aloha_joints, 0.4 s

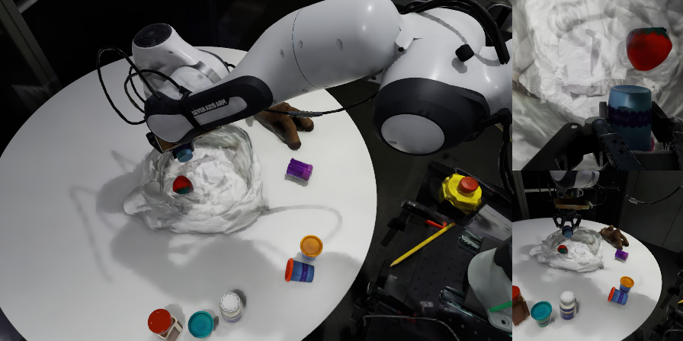R joints 9 54 -5 -72 4 128 35, 751 70 90, 1 -1 -100, 52 86 0, 43. Camera 304 468 866, 28 -47 -84, -86 -51 0
[0.157, 0.938, -0.088, -1.264, 0.061, 2.233, 0.604, 0.49]

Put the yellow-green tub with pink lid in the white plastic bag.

[0.140, 1.107, -0.072, -1.053, 0.059, 2.182, 0.579, 0.03]
